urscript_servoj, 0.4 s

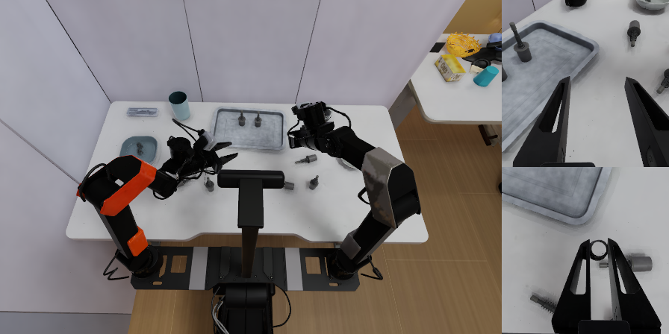R joints 28 94 -74 25 -10 8, 364 -171 163, 64 17 -74, 27 -96 1, 14. L joints -35 99 -29 -61 -25 7, 314 43 146, 50 -84 -22, -86 -51 0, 42. Camera -163 -8 873, 49 -1 -87, 1 -100 2
servoj([0.4911, 1.6468, -1.2939, 0.4370, -0.1707, 0.1389]) # right
rq_move(216) # right
servoj([-0.6022, 1.7195, -0.5083, -1.0643, -0.4387, 0.1278]) # left
rq_move(141) # left

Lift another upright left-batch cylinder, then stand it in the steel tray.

servoj([0.3876, 1.5672, -1.1204, 0.3281, -0.1873, 0.1651]) # right
rq_move(255) # right
servoj([-0.5358, 1.5772, -0.4793, -0.8388, -0.5015, 0.2060]) # left
rq_move(122) # left
